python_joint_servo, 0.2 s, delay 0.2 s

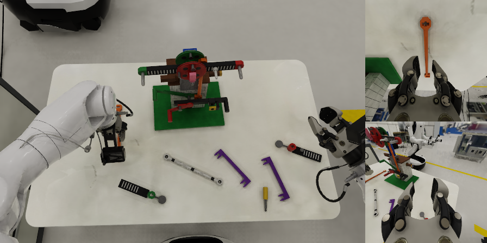R joints 64 -15 -107 -116 -6 3 -43, 452 -315 260, 87 49 -4, 49 -87 0, 40. L joints 5 -56 22 -64 159 -28 64, 510 255 57, 0 0 -100, -3 100 0, 29. Camera 186 53 897, 39 -2 -92, -6 -100 0
right.servo_j([1.110, -0.264, -1.873, -2.028, -0.104, 0.044, -0.751])
right.gripper.move(0.040)
left.servo_j([0.081, -0.979, 0.376, -1.123, 2.767, -0.486, 1.110])
left.gripper.move(0.029)

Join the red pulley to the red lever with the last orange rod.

left.servo_j([0.154, -1.022, 0.378, -1.039, 2.765, -0.447, 1.060])
left.gripper.move(0.028)
